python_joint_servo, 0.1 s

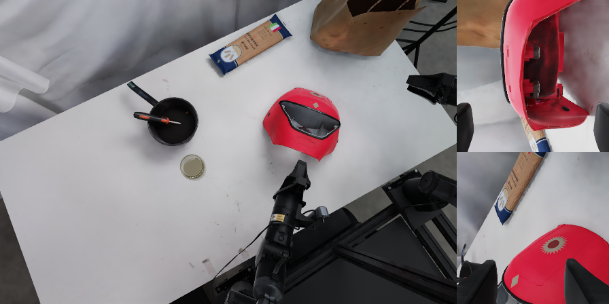R joints -53 68 -36 67 68 -38, 271 -347 237, 78 38 -49, -28 -50 -82, 39. L joints -53 76 -23 1 -23 90, 220 24 181, 57 -71 -42, -25 34 -91, 74. Camera 233 214 896, 17 -9 -98, -49 -87 0
right.servo_j([-0.928, 1.184, -0.631, 1.164, 1.193, -0.669])
right.gripper.move(0.039)
left.servo_j([-0.933, 1.328, -0.403, 0.018, -0.402, 1.578])
left.gripper.move(0.074)

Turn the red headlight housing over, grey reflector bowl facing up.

right.gripper.move(0.040)
left.servo_j([-0.930, 1.318, -0.415, 0.010, -0.396, 1.570])
left.gripper.move(0.075)
